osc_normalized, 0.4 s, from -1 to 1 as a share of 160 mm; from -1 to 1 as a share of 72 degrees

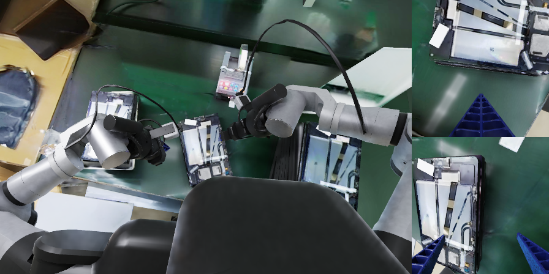R 338 -52 96, 3 40 -92, 33 -87 -37, 103. L 280 166 107, 15 -41 -90, -91 -42 4, 0. Camera 134 27 895, 24 2 -97, 7 -100 0

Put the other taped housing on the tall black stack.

[0.000, 0.000, 0.000, 0.000, 0.000, 0.000, -0.99, -0.037, -0.102, -0.030, -0.003, -0.028, -0.077, 1.00]
